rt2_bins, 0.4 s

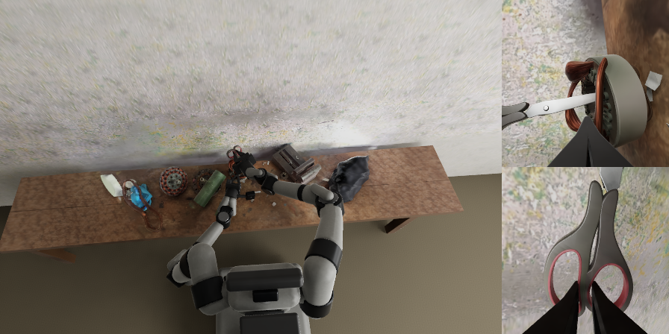R 599 75 208, 88 44 -18, -47 86 -20, 11. L 546 81 69, 94 -26 -21, -18 13 -97, 0. Camera -87 21 1309, 48 -1 -88, -6 -100 -2

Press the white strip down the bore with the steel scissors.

0 128 127 124 128 128 128 255 128 128 128 128 128 128 255
